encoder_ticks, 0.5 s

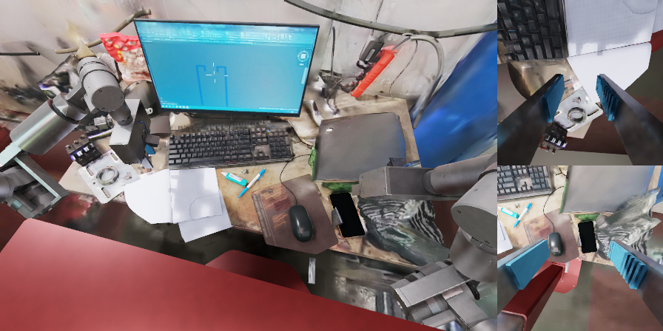R joints 140 -105 53 111 16 -140 -139, 332 -201 259, 34 8 -94, 21 -98 0, 74. L joints -114 -63 124 -109 -38 111 32, 357 392 128, -1 0 -100, -96 -29 1, 40. Torso joints 194. Base. Head 15 60. Camera 55 20 724, 50 11 -86, 24 -97 1
3642,848,2649,3312,2231,454,468,74,750,1328,3462,812,1616,3314,2407,40,194,0,0,2048,2218,2731

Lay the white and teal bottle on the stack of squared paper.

3642,848,2649,3312,2231,454,468,74,715,1208,3539,967,1662,3245,2464,39,194,0,0,2049,2217,2730
